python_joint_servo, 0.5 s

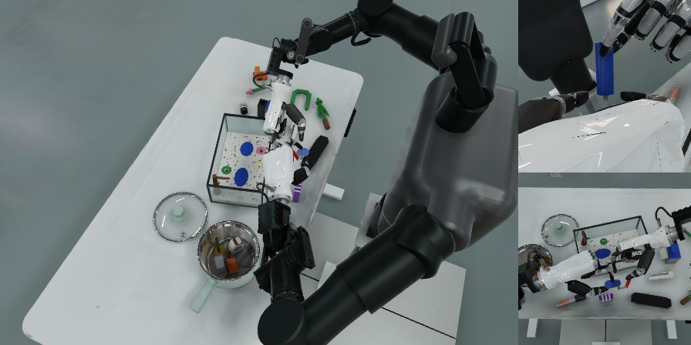R joints 77 -26 -1 65 -53 49 26, 295 -27 200, -84 47 -25, 53 80 -28, 33, tips -30 97 192, -31 164 205, -32 117 142, -51 122 141, -69 129 139. L joints -49 45 -4 -108 74 23 -23, 259 6 223, -30 -87 -40, 71 -48 52, 21, tips 12 102 199, 12 156 208, 20 115 147, 38 118 146, 56 125 146. Camera 148 525 1002, 21 -46 -86, -91 -41 0
right.servo_j([1.340, -0.462, -0.018, 1.138, -0.934, 0.853, 0.447])
right.gripper.move(0.033)
right.move_thumb(-0.030, 0.097, 0.192)
right.move_index(-0.031, 0.164, 0.205)
right.move_middle(-0.032, 0.117, 0.142)
right.move_ring(-0.051, 0.122, 0.141)
right.move_little(-0.069, 0.129, 0.139)
left.servo_j([-0.862, 0.792, -0.064, -1.881, 1.294, 0.398, -0.407])
left.gripper.move(0.021)
left.move_thumb(0.012, 0.102, 0.199)
left.move_index(0.012, 0.156, 0.208)
left.move_middle(0.020, 0.115, 0.147)
left.move_ring(0.038, 0.118, 0.146)
left.move_little(0.056, 0.125, 0.146)

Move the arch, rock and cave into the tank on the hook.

right.servo_j([1.376, -0.452, -0.073, 1.101, -0.931, 0.850, 0.501])
right.gripper.move(0.040)
left.gripper.move(0.000)
